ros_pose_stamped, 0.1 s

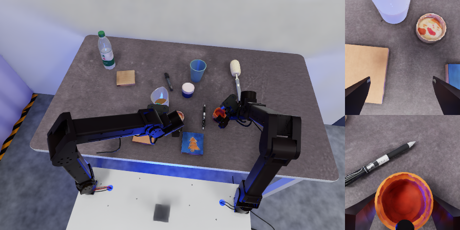R 393 -220 28, 36 50 -78, 81 -58 0, 62. L 250 42 105, 51 1 -86, 3 -100 1, 79. Camera -159 -29 879, 52 3 -85, 11 -99 3
right_pose: {position: {x: 0.3927, y: -0.2200, z: 0.0277}, orientation: {x: -0.840, y: -0.432, z: -0.291, w: 0.150}}
right_gripper: {position: 0.0625}
left_pose: {position: {x: 0.2495, y: 0.0415, z: 0.1050}, orientation: {x: 0.964, y: 0.018, z: 0.264, w: 0.001}}
left_gripper: {position: 0.0790}

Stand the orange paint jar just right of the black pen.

right_pose: {position: {x: 0.3919, y: -0.2180, z: 0.0272}, orientation: {x: -0.837, y: -0.432, z: -0.295, w: 0.159}}
right_gripper: {position: 0.0796}
left_pose: {position: {x: 0.2651, y: 0.0159, z: 0.0959}, orientation: {x: 0.966, y: 0.063, z: 0.251, w: -0.017}}
left_gripper: {position: 0.0801}
